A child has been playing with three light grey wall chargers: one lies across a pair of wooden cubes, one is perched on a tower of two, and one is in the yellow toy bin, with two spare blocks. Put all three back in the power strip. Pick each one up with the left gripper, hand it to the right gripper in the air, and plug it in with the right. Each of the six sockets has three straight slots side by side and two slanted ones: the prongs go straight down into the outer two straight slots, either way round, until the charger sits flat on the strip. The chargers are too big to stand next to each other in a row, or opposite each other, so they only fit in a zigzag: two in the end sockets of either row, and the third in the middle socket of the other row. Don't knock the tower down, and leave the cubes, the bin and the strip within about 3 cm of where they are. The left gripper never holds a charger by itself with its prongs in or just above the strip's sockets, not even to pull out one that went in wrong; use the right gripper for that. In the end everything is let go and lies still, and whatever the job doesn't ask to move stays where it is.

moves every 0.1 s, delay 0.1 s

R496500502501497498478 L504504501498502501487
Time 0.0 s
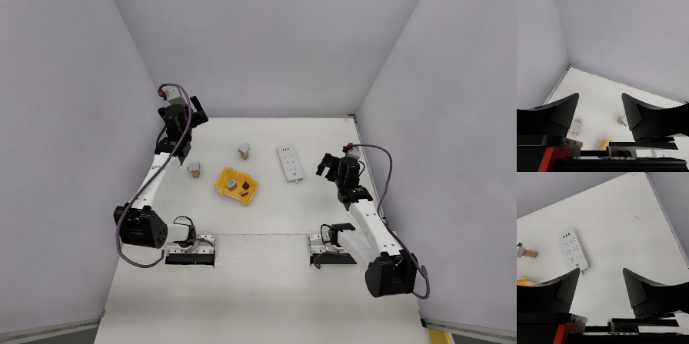C561 R576702367506551586596520481093 L430654406484518597596479519093

R492499504502495497478 L508509502496504502487
R483498509504490494484 L517518504491508504490
R475495515506485491500 L526526506487512506500
R470492520509481488500 L534531508484517508500
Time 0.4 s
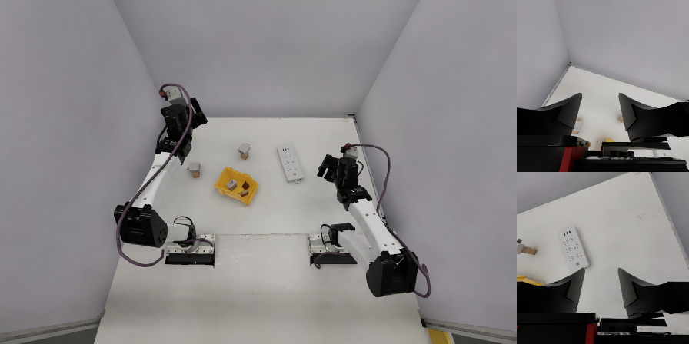C561 R574703367503551586597518486071 L431657406486522596596481519080

R469489523511480487500 L539529508484519509500
R468487524513479486500 L539525507484520509500
R466485525513478486500 L539523506485520509500
R465485525514478486500 L539524506484520508500
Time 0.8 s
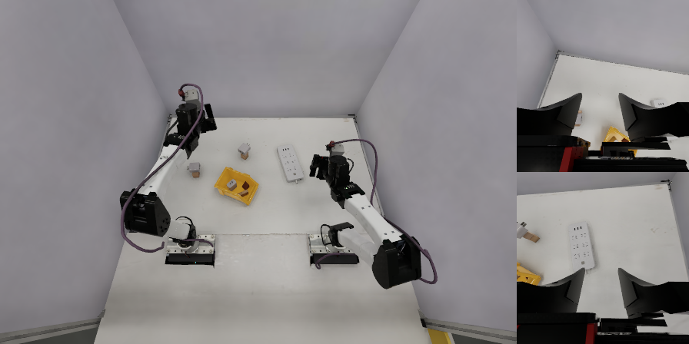C561 R565704372492548587600507506071 L441669409498539592599491506080

R464483525514478487500 L538527506484520508500
R463480526515477487500 L538528505483520509500
R462477526515477488500 L538529504483520509500
R461473528516476488500 L538528503483521509500
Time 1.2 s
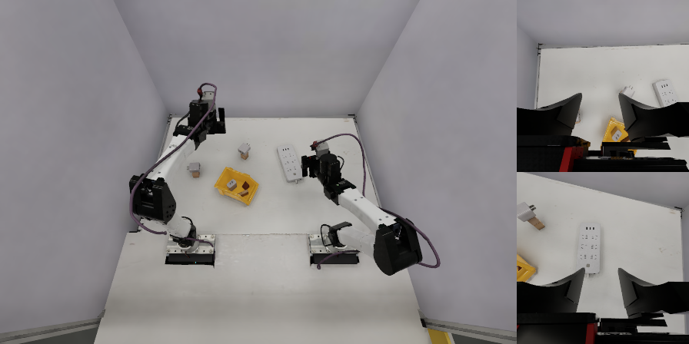C561 R556706376479547586596492527071 L451678411510555583599498490080

R459468530517476489500 L538528503483521508500
R458464531519475490500 L537528502483521508500
R457465531519475490500 L537529502483520508500
R456466529518475490500 L537530500482520508500
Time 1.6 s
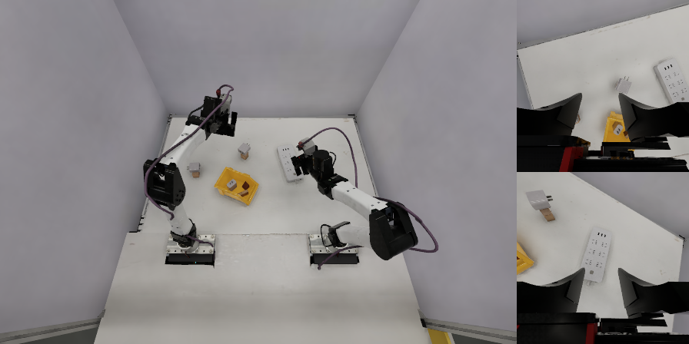C561 R548707381466545583586479547071 L461688414519569570596502472080

R456467529517475490500 L537530499482520508500
R455467528517474490500 L536531498481521508500
R456468527517474490500 L535532496481521509500
R455471525516474490500 L532532494481520508500
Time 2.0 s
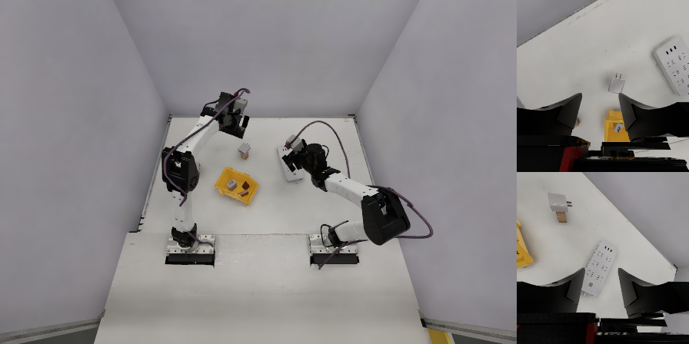C561 R538705388453544577570466562071 L472698418523581554590504456080

R455472524516474490500 L529533492480519508500
R456474523515474490500 L519530488483514507500
R460476520514476491500 L510526486486509505500
R467480515511480492500 L502520481489506504500
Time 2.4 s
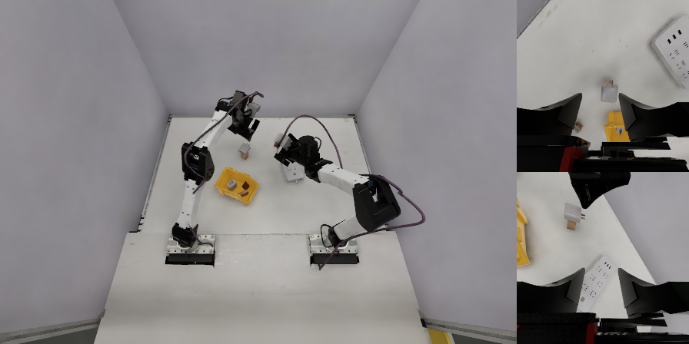C561 R528702395441543569550453572071 L480708420524590538582502443080

R471483511509483493500 L502506487493504502500
R474485509508485494500 L504499493497503500500
R476486509507487495500 L505498495498503499500
R478487508506488496500 L505499494498503499500
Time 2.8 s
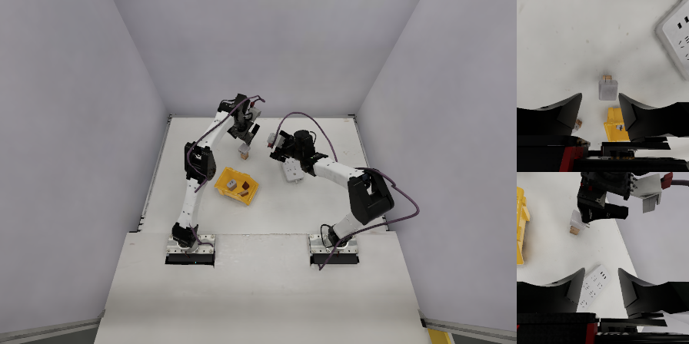C561 R522700398435543563536445575071 L479712418522592532581501441080

R480487507505489497500 L505500494498503499500
R484486505505492499500 L505500494498503499500
R484487505504492499500 L505499495498503499500
R483487505504492499500 L504499496
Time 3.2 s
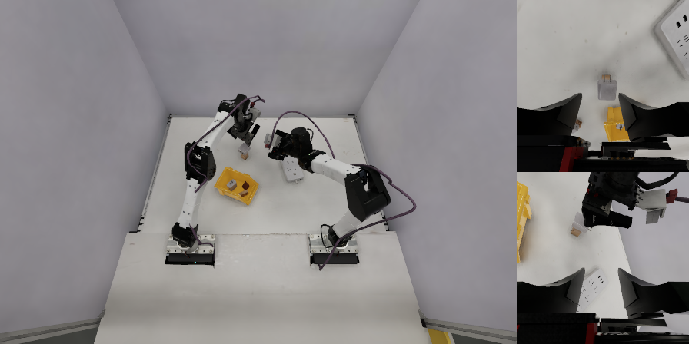C561 R519700400433545559528442576071 L479712417522593530580500440080

R481486507505491498500 L503499498
R484487506504492499500
R486487504504494500500
R489488503503495501500
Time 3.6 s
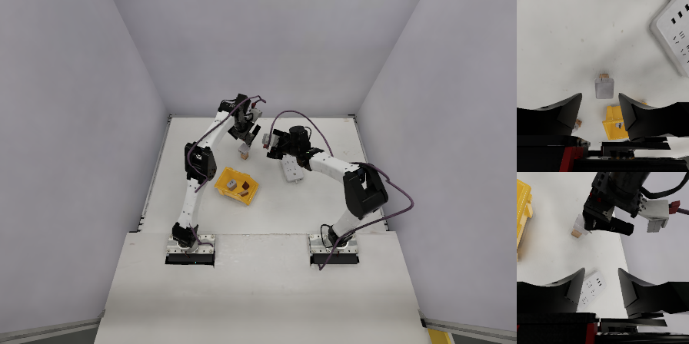C561 R517700401431546557523440577071 L480711416524593529579499439080

R490487503503496501500
R490487503503497502500
R490487504503497502500
R491488503503497502500
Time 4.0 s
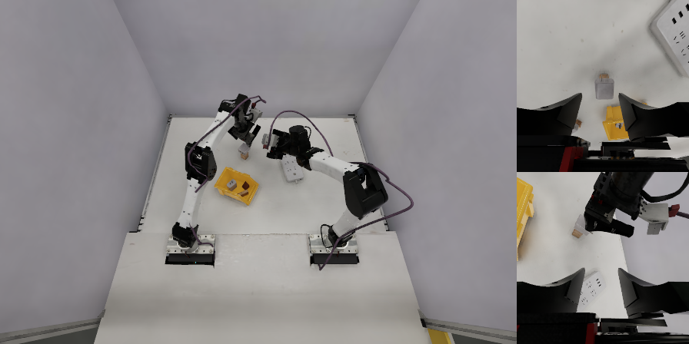C561 R516699401431546556522439577071 L480712416524593529579499439080

R493492502502498501500
R497497501
hold
hold
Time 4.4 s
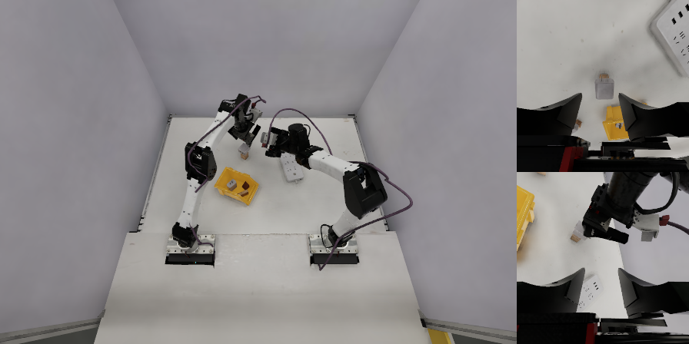C561 R514696402429544555521438576071 L480711416524593529579499439080

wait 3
L504499501501499500500
L509499501502498499500
L510507501502498500500
L510515501
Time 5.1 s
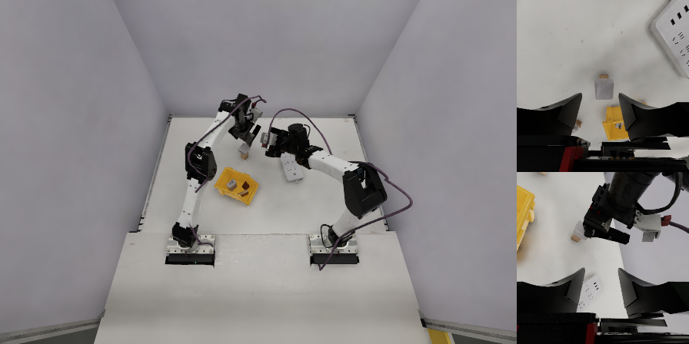C561 R514697402429544555521438576071 L481711416524593529579499439080

L507516501501497500500
L502518500499497501500
L500514502500497501500
L499515503500497501500
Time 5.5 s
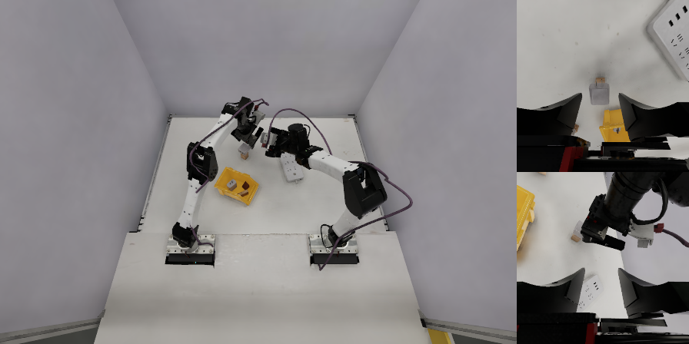C561 R514697402429544555521438576071 L484715416525592529579498438080

L498519501499497502500
L497519499498497502500
L497520499498497502500
L497519499498498502500
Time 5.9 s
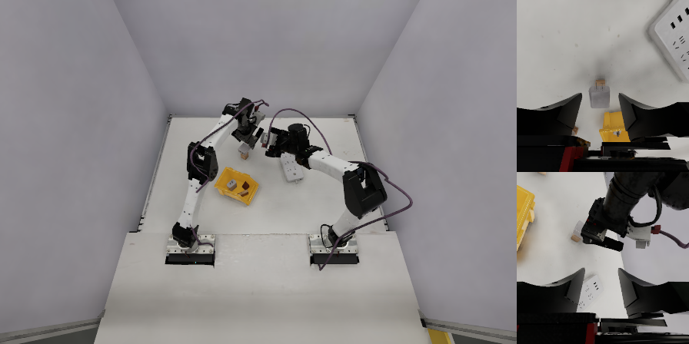C561 R514697402429544555521438576071 L484717417525592529579498439080

L497519499498498502500
L497517499499498502500
L497515499499498502500
L497512499499498502500
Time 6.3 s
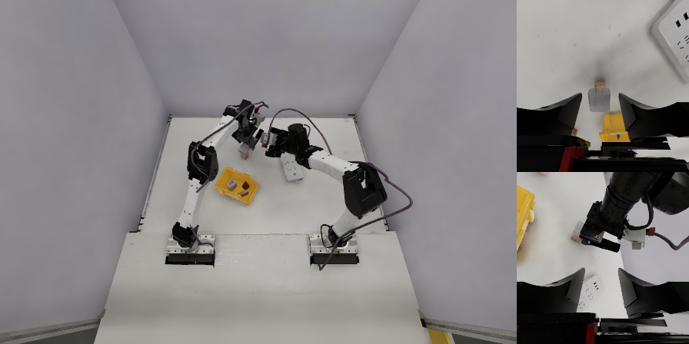C561 R514697402429544555521438576071 L484720416524593528579498439080

L497508500
L497508500
L497508500
L497507499
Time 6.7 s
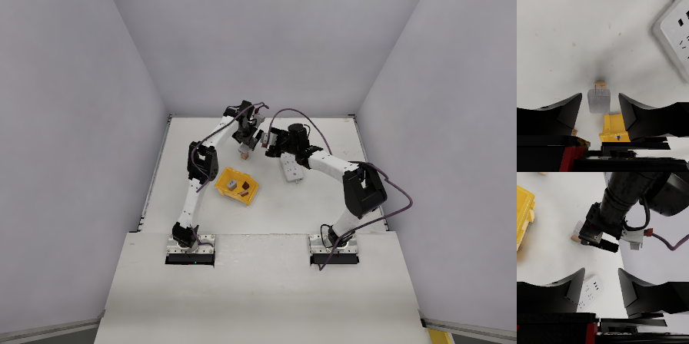C561 R514697402429544555521438576071 L484721417524593528579498439080

L497506499
L498504499
hold
hold
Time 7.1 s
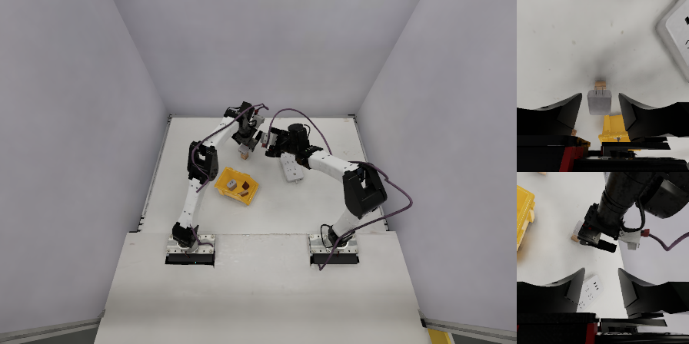C561 R514697402429544555521438576071 L484722416523593528580499440080

hold
hold
hold
L500499500500500500460
L500499500500500500460
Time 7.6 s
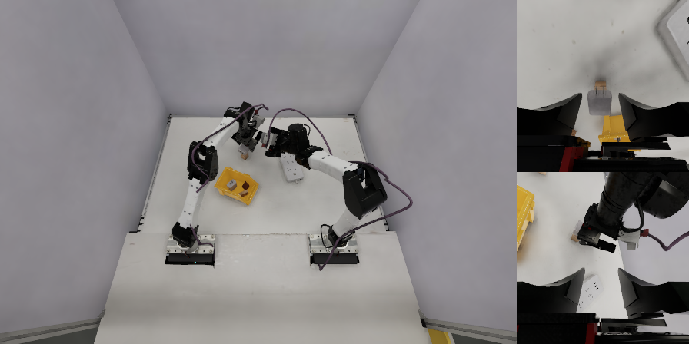C561 R514697402429544555521438576071 L484723416523593528580499440074

L500499500500500500460
L500499500500500500460
L500499500500500500460
L500499500500500500460
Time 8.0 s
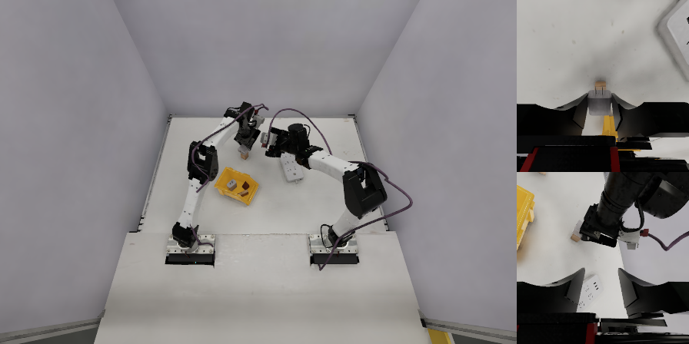C561 R514697402429544555521438576071 L484723416523593528580499440048

R495504501501499501500 L500490500
R490509502 L500480500501500500490
R486514503502499502500 L501472500501496497490
R483519502501498503500 L503465500500492494490
R487515500 L504470499498486490490
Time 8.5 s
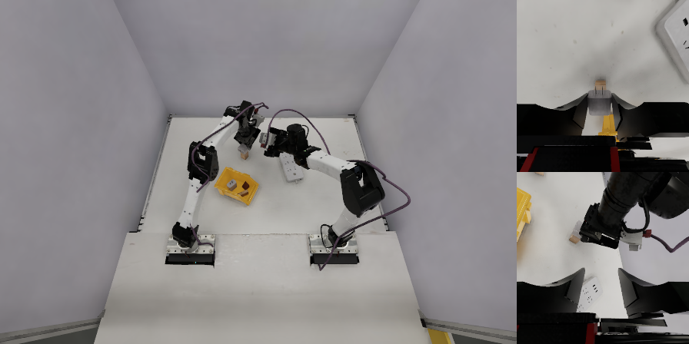C561 R512698403428542556521437575071 L484720416523593528581498441048

R493511498 L505475498496482487490
R497508496 L505484497494478485490
R498508494 L507485496494477483490
R499510494 L506485497494475482490
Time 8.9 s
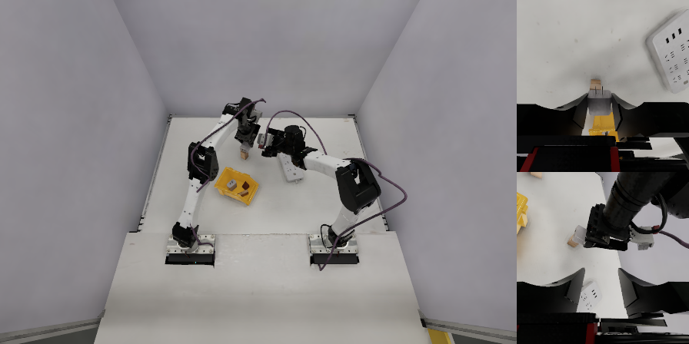C561 R510699405427539556521435573071 L486717415525593529589490455048

R499508495 L506479500495475481490
R499505497 L508468504498474480490
R499502498 L510461506500474479490
R499502499 L510463504500475479490
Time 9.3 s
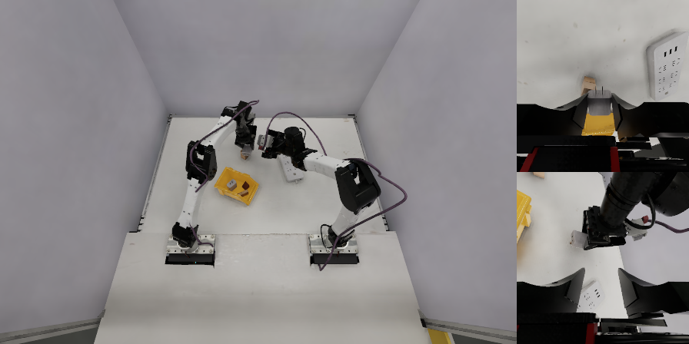C561 R510701403427540556522437574071 L486721413528593526595477480048

R499502499 L511464505500475479490
R499502499 L511465506500475478490
L511464508501474478490
L510464508501474478490
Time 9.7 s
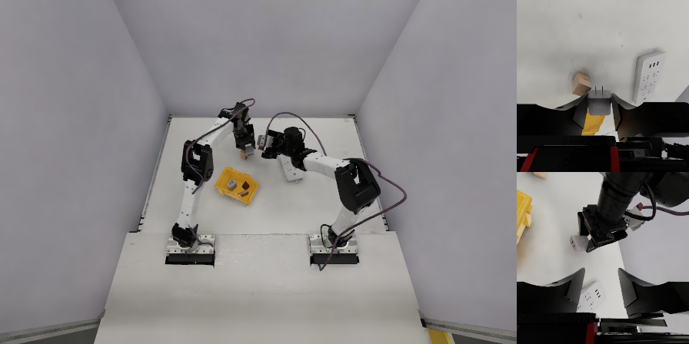C561 R510701403427540555522437575071 L488721412532590528594465505048

L510462509501474479490
L511461510501474478490
L511462510501475478490
L510463509501475478490
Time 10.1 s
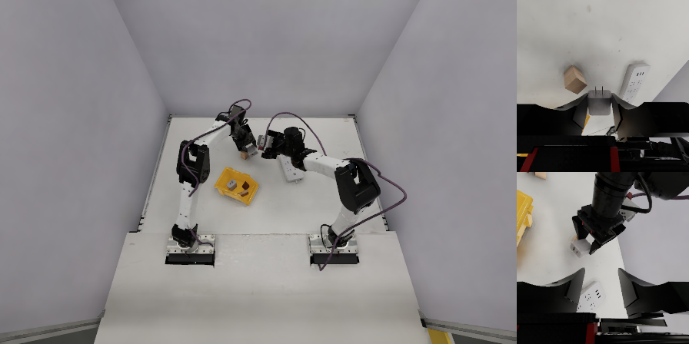C561 R509701403427540555522437575071 L490720411536588532584455530048

L509463510501475479490
L509462510501474479490
L510461511502474479490
L510462510502474479490
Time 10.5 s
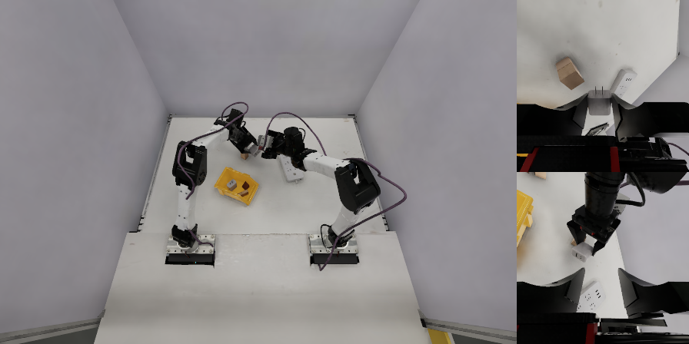C561 R509701403427540555522437575071 L492719410539585537565447554048

L510462510502475479490
L509462511502475480490
L509463511502476481490
L509463511503480483490
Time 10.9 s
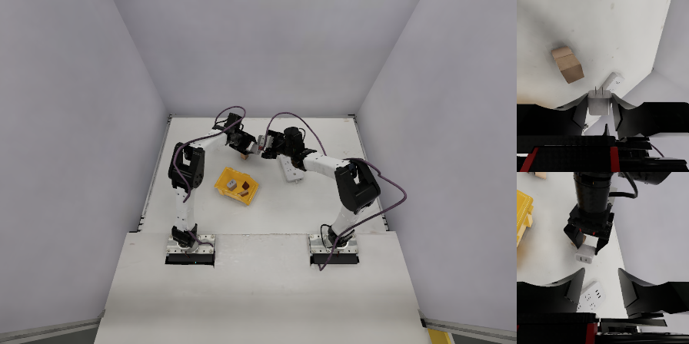C561 R509701403427540555522437575071 L493719410540582541544443569048

L509464509504484486490
L508465509506490489490
L506467507507494492490
L505468506508497494490
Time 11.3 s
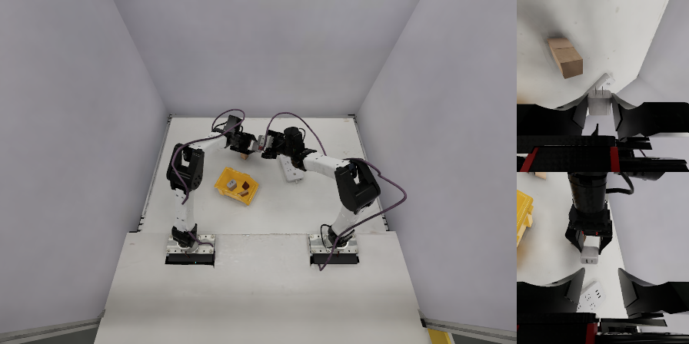C561 R509701403427540555522437575071 L495717411541580545528442577048

L504469505508498496490
L504469505508499496490
L504469504508500496490
L504472504507501497490
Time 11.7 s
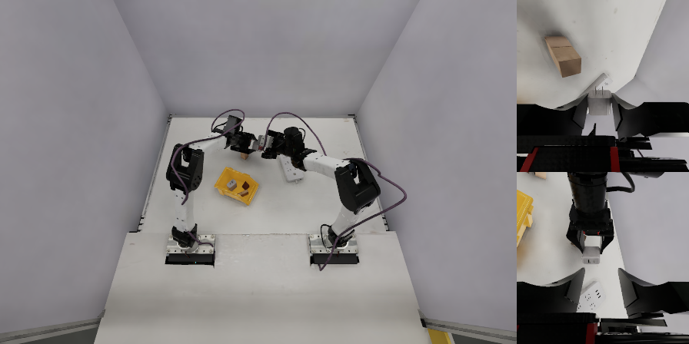C561 R509701403427540555522437575071 L495716412541578547525441577048

L503481503505501498490
L502493501
L501502500
L501504500
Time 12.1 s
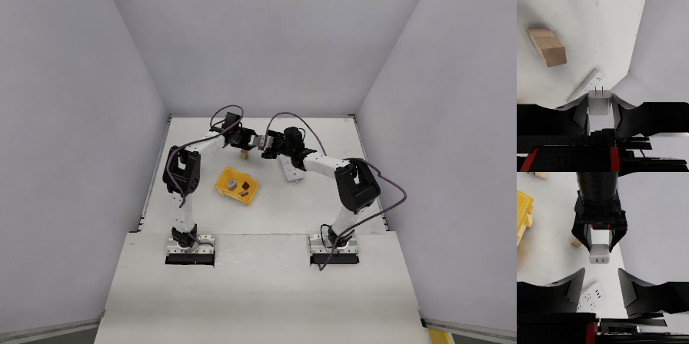C561 R509701403427540555522437575071 L496708412543574552523436573048

L501504500
L500504500
L500504500
L500504500
L500504501
L500504501
L500504501
L500504501
R496501500501500500519 L500504500
R493503500502499501519 L500503500
R488505504502499501514
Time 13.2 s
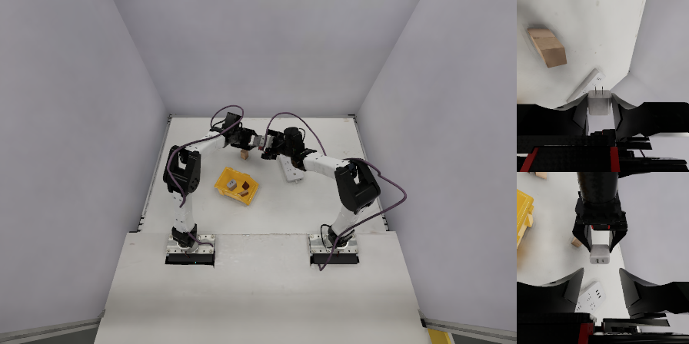C561 R509702403427541554521437575083 L496709413543574552523436573048

R486505509503500502500
R489501511503501502500
R489494513504501503500
R489486516506502504500
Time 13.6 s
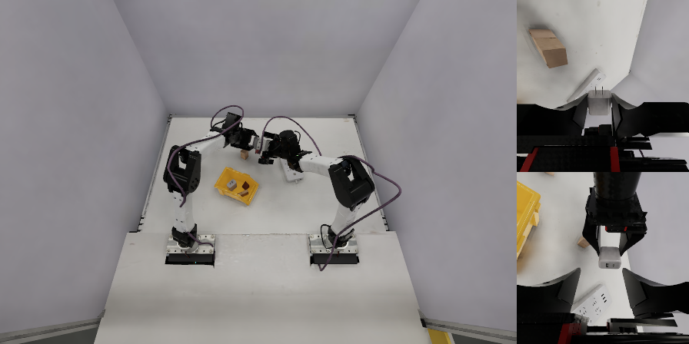C561 R506708402426544551518440578090 L496709413543575551523436573048

R488481518507502504500
R488481519507502504500
R489482518506503504500
R490482518506503504500
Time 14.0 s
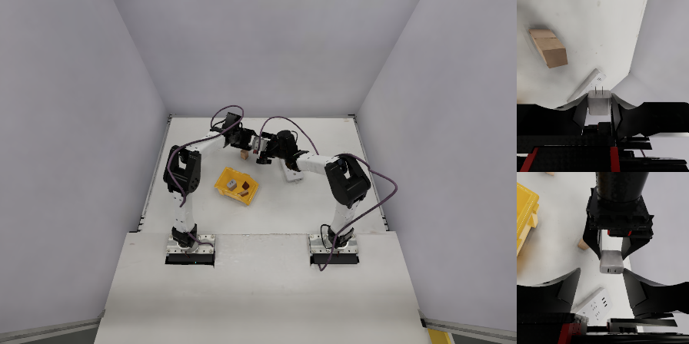C561 R503710403426544551518439578090 L496709413543575551524436573048

R490483517506503504500
R492482515505503504500
R494481514505503504500
R496481513505503504500
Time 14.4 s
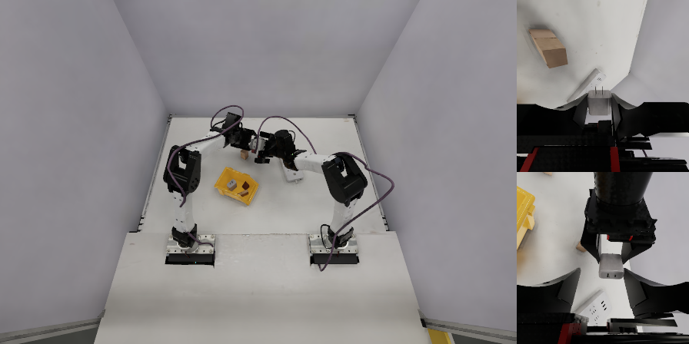C561 R502710405426543551517439577090 L496709413543575551524436573048

R497481512505503504500
R497482512505503504500
R497482512505503504500
R497483511504503504500
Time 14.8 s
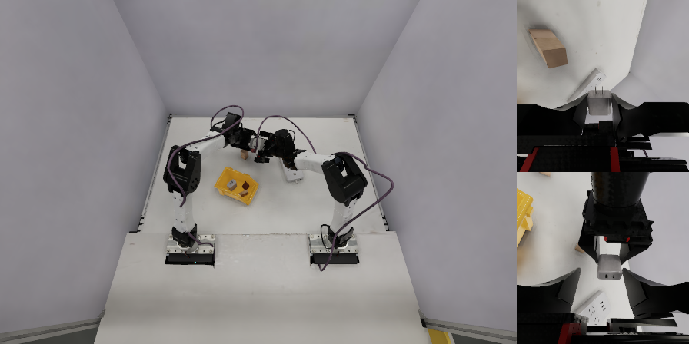C561 R501709406426542552518438576090 L496709413543575551524436573048

R498488507503502503500
R499494503
hold
hold
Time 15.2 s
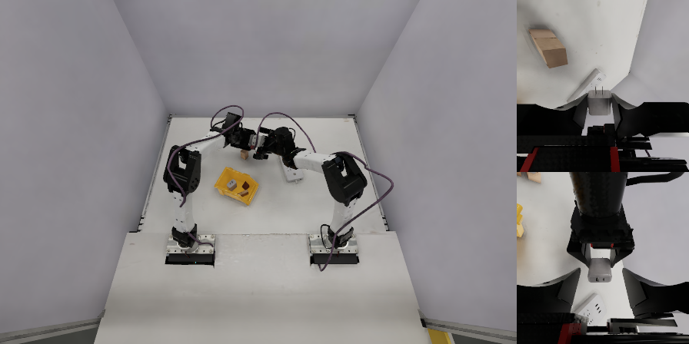C561 R500705408426538555522436574090 L496709413543575551524436573048

R500502499
R500502499
R500502499
R500502499
R500502499
hold
R500502499
hold
R501504499
R501506499
R501506499
R501505499
R501504498
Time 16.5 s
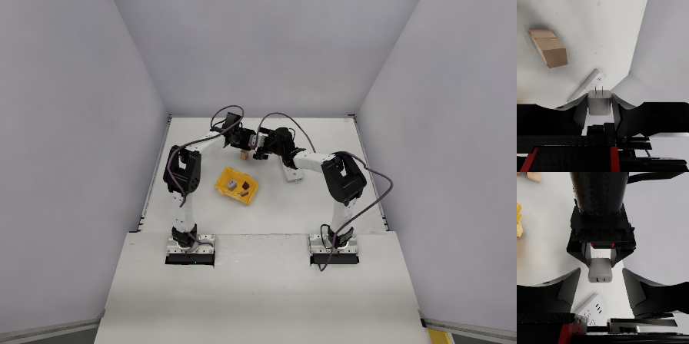C561 R500706408426538555522436574090 L496709413543575551524436573048

R501503498
R502503498500500499460
R502504498500500499460
R502505497499500499460
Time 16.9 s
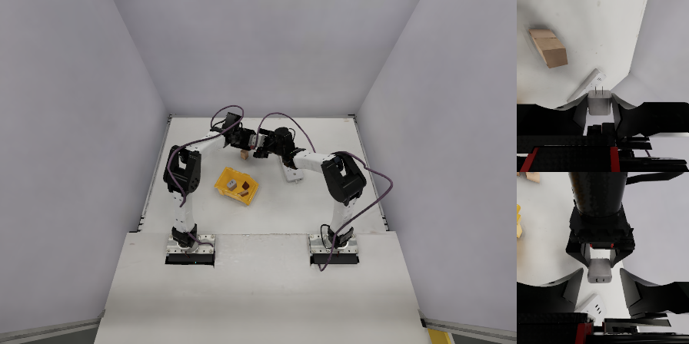C561 R500706409426537555522436573065 L496709413543575551523436573048

R502504498499500499460
R502502499500500499460
R502502499500500499460
R502503499500500499460
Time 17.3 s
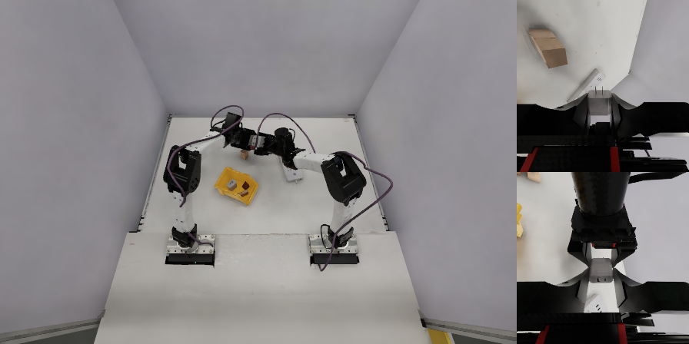C561 R500706408426538555522436574048 L496709413543574551524436573048

R502502499
R501502499
R501502499
R502502499
R502502499
R501502499
R501502499
R502502499
R501502499
R501502499
R501502499
R501502499
R501502499
R501502499 L500500500500500500517
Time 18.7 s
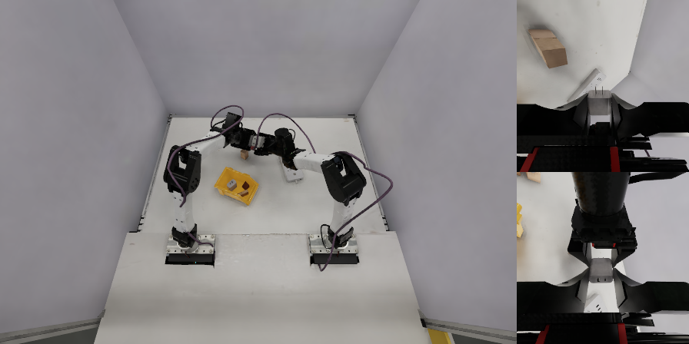C561 R500706408426537555522436573048 L496709413543575551524436573048

R501502499 L500500500500499500517
R501502499 L500500500500500500516
R498494502
R497490503501500503490
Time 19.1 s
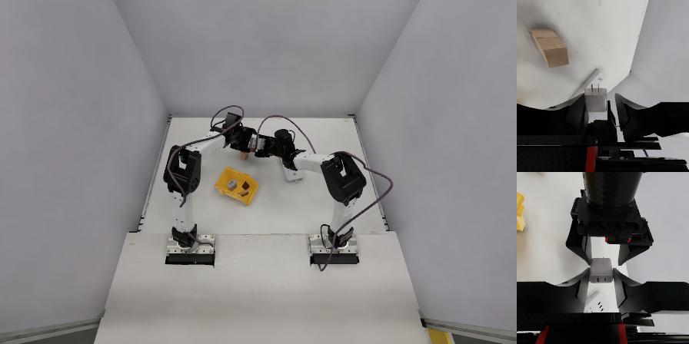C561 R502709407427541554520436574048 L496710412543575551524437574064

R497491503501500503490
R497491503501500503490
R504488498501500503490 L496492497
R510485494501500503490 L492486492
R519485488498500500490 L482479485499499500500
R525484484496499496490 L471472478498498501500
R523486487496499496490 L471472478499497501500
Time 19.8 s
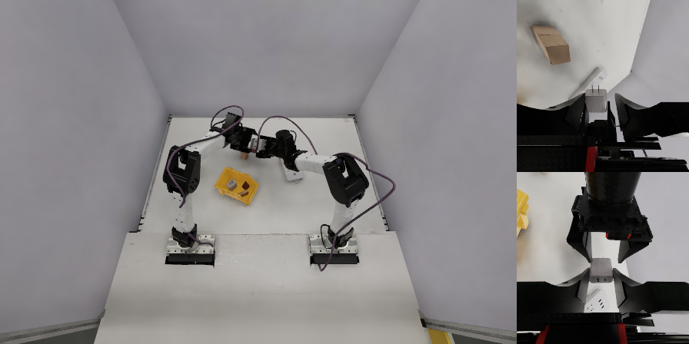C561 R504708405427542554519437575048 L495708411543575550524437574064

R522491490495498493490 L461484480495495504500
R520499491493497490490 L455502480490494506500
R520502491491496488490 L450517478485494508500
R519496494492496487490 L445523476483493509516
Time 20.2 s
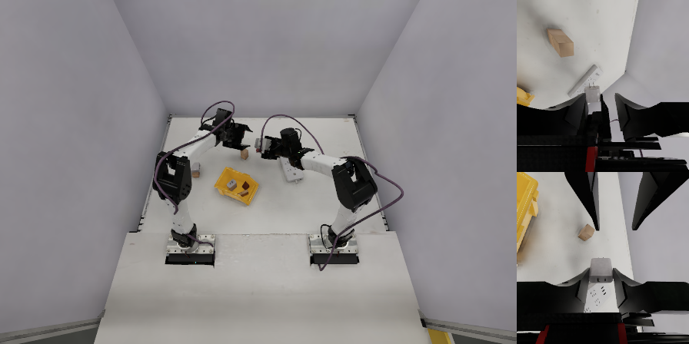C561 R511709401431553550514443581048 L486700408540576552520438576064

R518488497494496488490 L445519474483493509516
R518486496495495488490 L447515473484494508512
R520489495494496488490 L447513472484494508500
R522492495493496487490 L447513472484494509500
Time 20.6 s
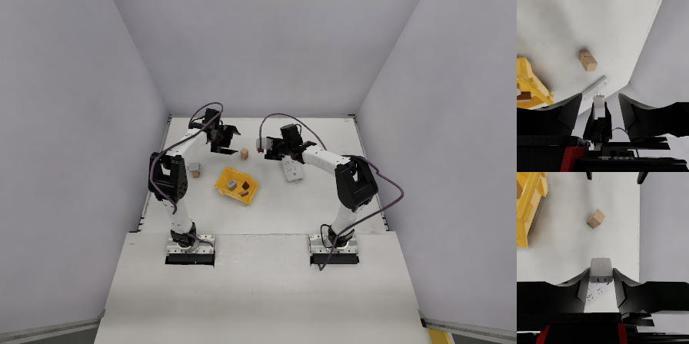C561 R517710398439568541504451587048 L470704405530585543516451586079

R523493495493497487490 L447513472484494509500
R523495496492497486490 L448512473484494509500
R524500495491497485490 L448509474484494509500
R525504495490498484490 L448507476485494509500
